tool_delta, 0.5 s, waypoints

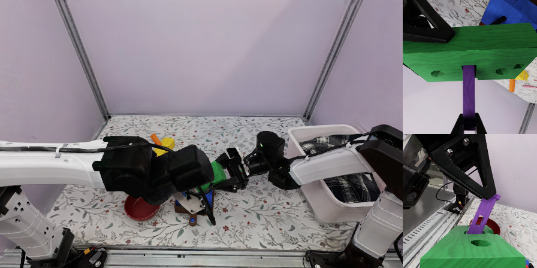R 26 451 341, -96 6 -28, -28 -15 95, 60. L -36 398 335, 25 61 76, -84 53 -14, 13. Camera 649, 0 64 77, 100 1 0

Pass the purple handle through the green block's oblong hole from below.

R500498501500501500459 L501503501500502497487
